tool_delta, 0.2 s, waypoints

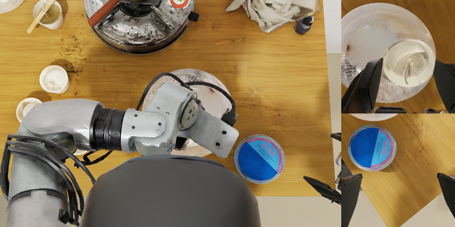R 259 647 32, -54 74 39, 59 0 81, 82. L 34 683 84, 18 98 -10, -50 0 -86, 55. Camera 774, 0 99 17, 100 0 0

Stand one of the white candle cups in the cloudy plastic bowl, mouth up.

R500500500500500500501 L497499517500500500489
